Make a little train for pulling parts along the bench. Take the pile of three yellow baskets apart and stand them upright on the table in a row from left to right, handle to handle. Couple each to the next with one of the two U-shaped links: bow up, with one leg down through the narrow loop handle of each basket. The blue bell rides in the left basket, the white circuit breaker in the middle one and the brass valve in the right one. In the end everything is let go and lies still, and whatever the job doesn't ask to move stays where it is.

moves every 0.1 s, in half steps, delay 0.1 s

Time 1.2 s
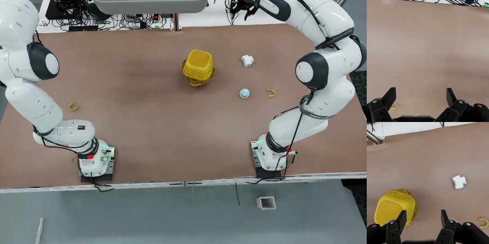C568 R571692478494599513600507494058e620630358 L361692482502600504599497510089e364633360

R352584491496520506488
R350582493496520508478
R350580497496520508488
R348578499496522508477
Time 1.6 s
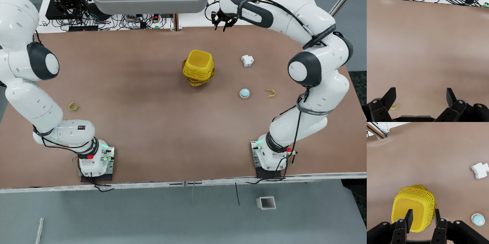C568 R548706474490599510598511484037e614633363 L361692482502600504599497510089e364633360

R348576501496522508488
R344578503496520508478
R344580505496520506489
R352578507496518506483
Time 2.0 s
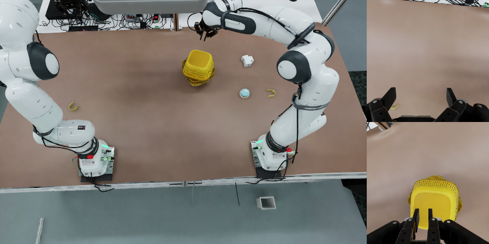C568 R525719471486599507595515473014e607639371 L361692482502600504599497510089e364633360

R360576510496516506493
R382564512498512504492
R403552515500508502500
R433534518502506502500
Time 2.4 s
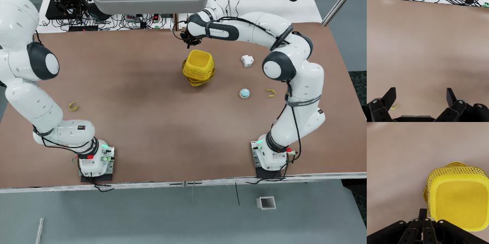C568 R506732469484599504593516466001e598648378 L361692482502600504599497510089e364633360

R457522519
R477506519
R487496518
R492490514
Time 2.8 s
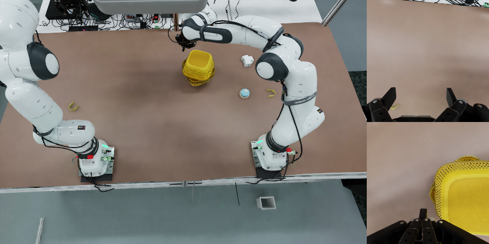C568 R500737469483599504592517465000e594653381 L361692482502600504599497510089e364633360

R492490514
R494492512
R494494512
R494496508
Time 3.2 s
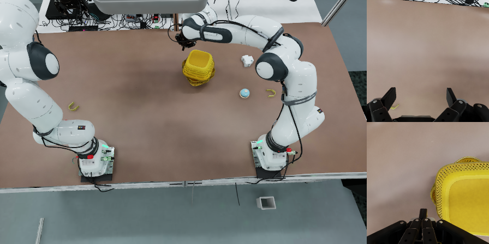C568 R500736470483598505592517465000e594653382 L361692482502600504599497510089e364633360

R494500504
R494502502
hold
hold
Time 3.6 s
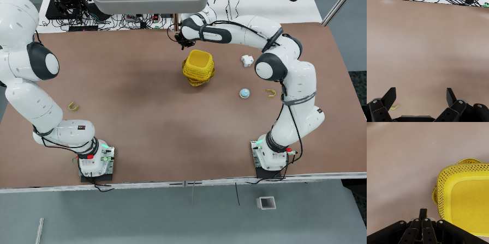C568 R499736471484598506592517464000e593653382 L361692482502600504599497510089e364633360

hold
hold
R504498498
R504498498
R504498498
R504498498
R504498498
R504498498
R504498498
R504498498
R504498498
R504498498
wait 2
R504508498
R504520498500498500500
R506552496500496500500
R510584494500494500500
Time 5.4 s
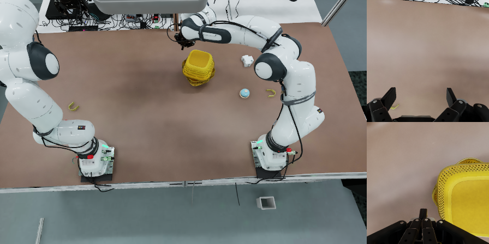C568 R499737471484599506592517464000e593654382 L361692482502600504599497510089e364633360

R510602496502494500500
R510610498502494502500
R520586497502494502500
R532560493502494504500
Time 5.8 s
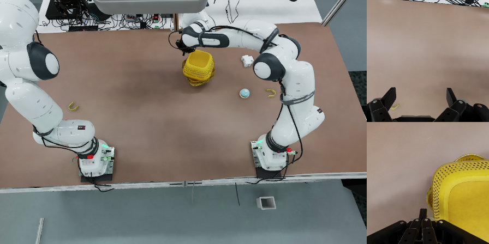C568 R501750469486599505592515465000e593655383 L361692482502600504599497510089e364633360

R546532489504494504500
R555512484504494504500
R551500478502496504500
R543494473
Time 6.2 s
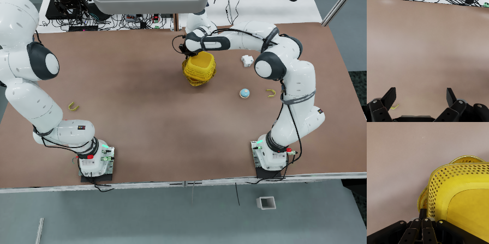C568 R506756470486599505593515465000e595654383 L361692482502600504599497510089e364633360

R525480475502496504500
R511470478502496506500
R505442482502496508500
R505418482502496512500
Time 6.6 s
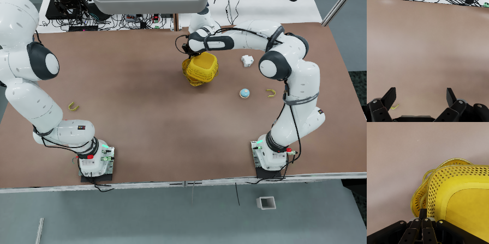C568 R510753469486599506593515466000e597650381 L361692482502600504599497510089e364633360

R523424477503496520514
R541438467503496526500
R567466458509496536506
R588488453513498542495
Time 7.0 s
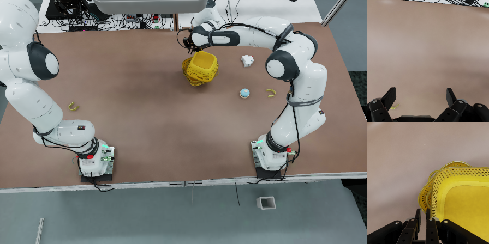C568 R511742468477597508591524467013e602644376 L361692482502600504599497510089e364633360

R600502449515498542500
R606508447517500539500
R600506451517502535505
R591502457517504531505
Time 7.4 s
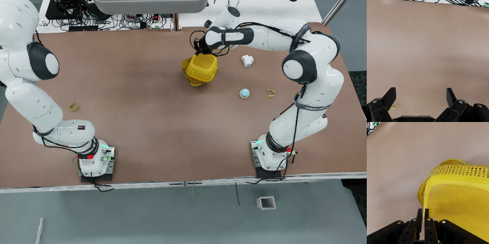C568 R521741464455588512583547470007e612636367 L361692482502600504599497510089e364633360

R585500463517504527508
R583498469517504525500
R587500471519504527506
R591500471519506529500
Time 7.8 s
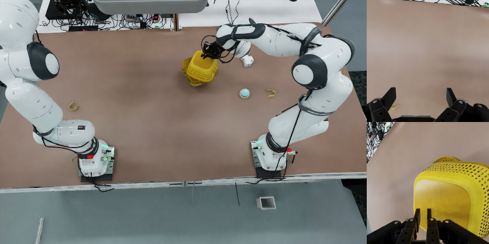C568 R530741459440578517573563473015e616631359 L361692482502600504599497510089e364633360

R599504467519506533506
R605506461517504537500
R615518460521504545506
R623530458522506551500
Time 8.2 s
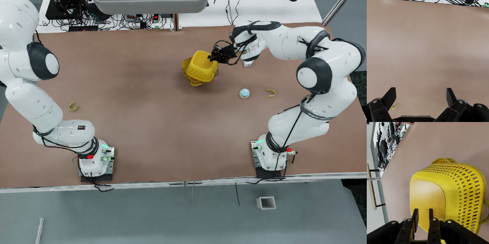C568 R541742455425563522559578479021e620629354 L361692482502600504599497510089e364633360

R623556460524508557505
R619580462524508561500
R601598471522510557500
R585616483520510555500
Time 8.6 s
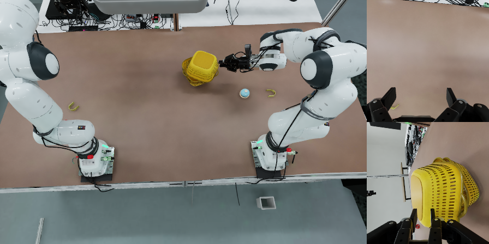C568 R557746448410533527532594490027e626631358 L361692482502600504599497510089e364633360

R558618496515510544500
R540614503513510538500
R510598512509506526500
R485580518507504516500
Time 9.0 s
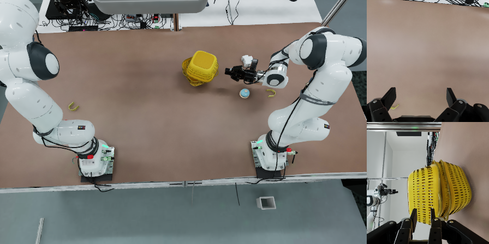C568 R567760445406507532506600497027e637642380 L361692482502600504599497510089e364633360

R473558517504500506500
R472538513
R480524507
R488516502502502494500
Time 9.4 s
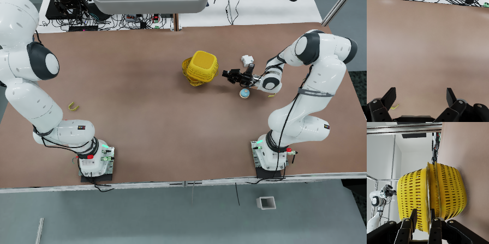C568 R564767448405500532499600498027e640652392 L361692482502600504599497510089e364633360

R494516498500502494500
R498518496500504494500
R500520496500504494500
R500520496500504494500
R500520496500504494500
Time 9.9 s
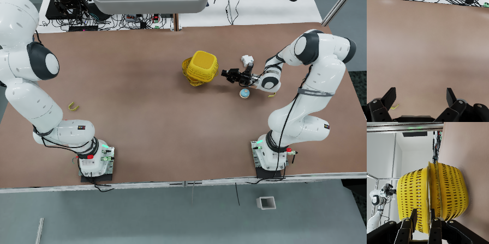C568 R563767449405499532499600499027e640653392 L361692482502600504599497510089e364633360

R500518496498504494500
R498514496
R498508496
hold
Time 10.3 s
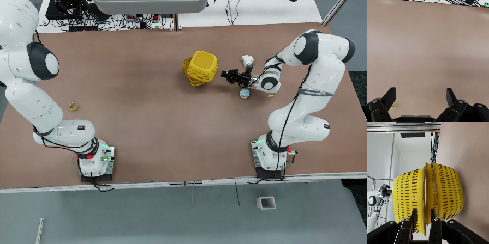C568 R563769448406501533501600499027e640653392 L361692482502600504599497510089e364633360

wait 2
R502496502
R502496500
R502496500
R502496500
R502496500
R502496500
R502496500
R502496500
R502496500
R502496500
R502496500
R502496500
R490494502
R476492501500504500500
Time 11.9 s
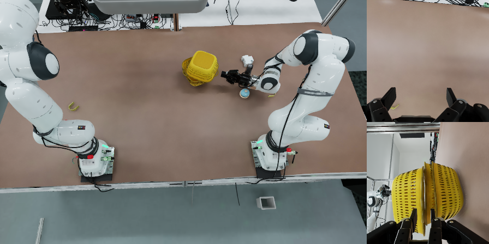C568 R562769448406502533502600499027e639653392 L361692482502600504599497510089e364633360

R458492505
R444496506
R446500504
R456502505
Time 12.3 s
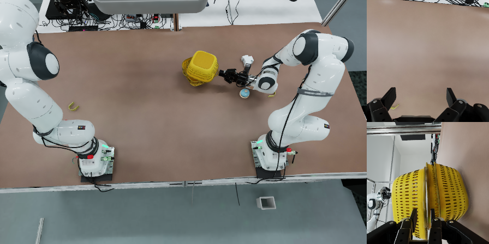C568 R558768449407501536501600499027e638652392 L361692482502600504599497510089e364633360

R472504507
R486504510
R492504510
R494504510
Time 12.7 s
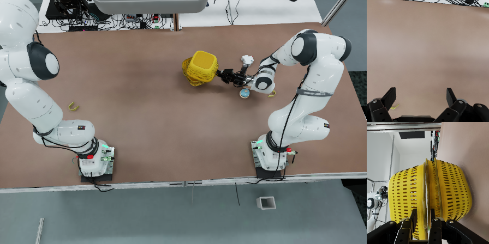C568 R554768449406502535501600498027e636652392 L361692482502600504599497510089e364633360

R494504510502500498473
R492504508502500498473
R492504506502500500474
R494504502500500500489
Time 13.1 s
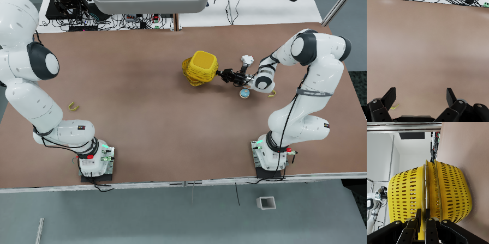C568 R554768450407502536502600499009e636652392 L361692482502600504599497510089e364633360

R496504500500500500493
R500504500500500500493
R502504500500500500493
R502504500
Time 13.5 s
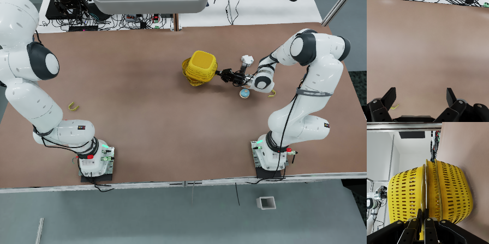C568 R553768450406502535502600499007e635652392 L361692482502600504599497510089e364633360

R502504500
R502504500
R502504500
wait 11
R500492500
R500484500
R500458500
R500432500
R494398496498500502493
R486370490
R457360465478498507493
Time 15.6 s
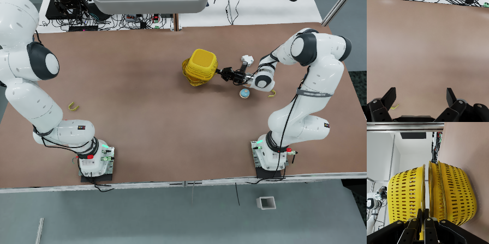C568 R553764452407501536502600500007e634650390 L361692482502600504599497510089e364633360

R432364440460496511493
R410386421437492516493
R399406411423490520493
R399428413413488521493
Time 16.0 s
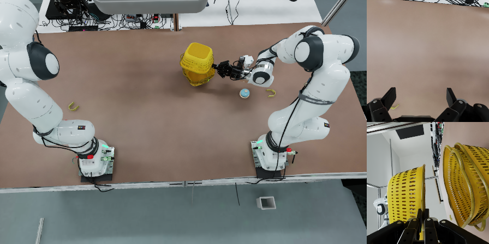C568 R543748447406501533493598479007e629640378 L361692482502600504599497510089e364633360

R405444417409490523493
R412456425407492523493
R416464431407492521493
R418470433405492521493
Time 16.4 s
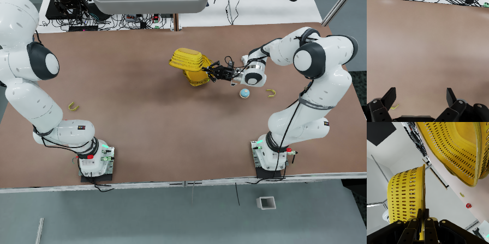C568 R526742437403502526485576437007e623635370 L361692482502600504599497510088e364633360

R418472437405492519493
R416474441405492519493
R414476445405492517493
R412482447405492517493
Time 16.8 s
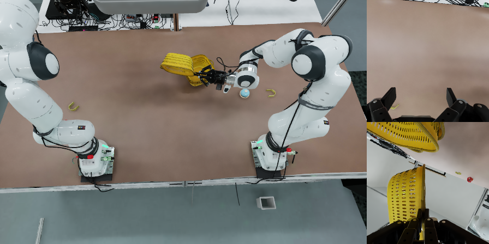C568 R514741427402503520482535408007e619635369 L361692482502600504599497510088e364633360

R410488449405492517493
R407496451403492517493
R405504453403492515493
R403512455401492515493
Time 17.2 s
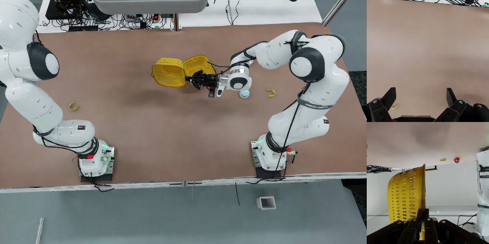C568 R501740418401504513486487402007e616636370 L361692482502600504599497510088e364633360

R401516455402492513493
R399520455402492513493
R397524455402494513493
R393530455400494511493
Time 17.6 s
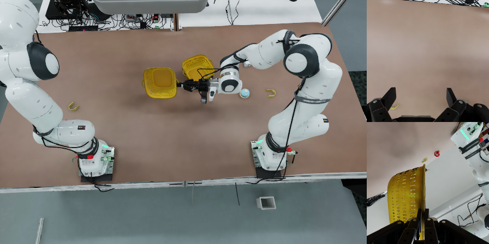C568 R488744410400503506493441420007e613642378 L361692482502600504599497510088e364633360

R391538455400492509493
R385550452400492509493
R381562450400492507493
R383580450412492507493
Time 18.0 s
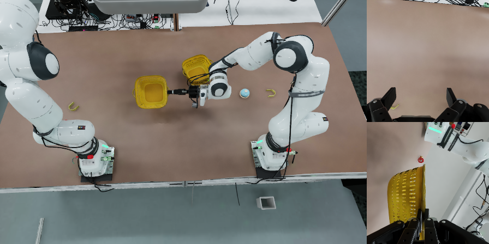C568 R474752402400502501498409458007e607654389 L361692482502600504599497510088e364633360

R387594452422492506493
R407592465446494506493
R429584478464494505493
R452564493480496505493
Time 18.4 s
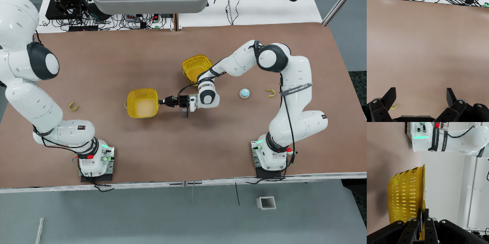C568 R460768393400501498499400493007e599672399 L361692482502600504599497510088e364633360

R470544501490496506493
R480516505494496506493
R486502506496496504493
R492500502
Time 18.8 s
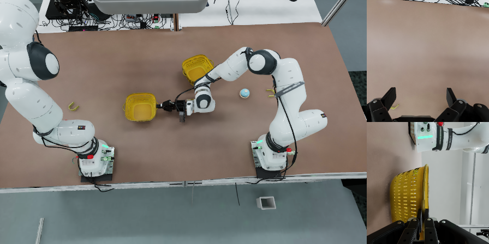C568 R456777393400499498501400499007e595684402 L361692482502600504599497510088e364633360

R494498500
R494498498498494500493
R494498498
R494498498
